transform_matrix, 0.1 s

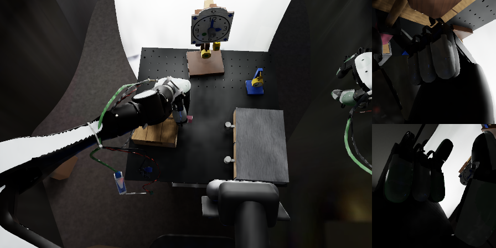R 462 -284 231, 39 52 -76, -92 18 -34, 29, tips 40 99 69, 43 47 77, 23 76 1, 39 72 -12, 53 71 -25. L 411 102 74, -28 -66 -70, 94 -6 -33, 16, tips 34 -94 74, 36 -55 81, 15 -76 10, 30 -76 -4, 44 -76 -15. Camera 114 81 784, 36 2 -93, 6 -100 0
right matrix: 0.040 -0.921 0.387 0.462 -0.833 0.184 0.522 -0.284 -0.552 -0.343 -0.760 0.231; gripper: 0.029; thumb: 0.040 0.099 0.069; index: 0.043 0.047 0.077; middle: 0.023 0.076 0.001; ring: 0.039 0.072 -0.012; little: 0.053 0.071 -0.025
left matrix: -0.177 0.943 -0.282 0.411 0.748 -0.057 -0.661 0.102 -0.640 -0.328 -0.695 0.074; gripper: 0.016; thumb: 0.034 -0.094 0.074; index: 0.036 -0.055 0.081; middle: 0.015 -0.076 0.010; ring: 0.030 -0.076 -0.004; little: 0.044 -0.076 -0.015

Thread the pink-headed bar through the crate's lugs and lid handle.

right matrix: 0.035 -0.919 0.392 0.462 -0.833 0.190 0.519 -0.286 -0.552 -0.345 -0.759 0.231; gripper: 0.035; thumb: 0.040 0.098 0.068
left matrix: -0.184 0.943 -0.278 0.412 0.747 -0.050 -0.663 0.105 -0.638 -0.330 -0.695 0.074; gripper: 0.000
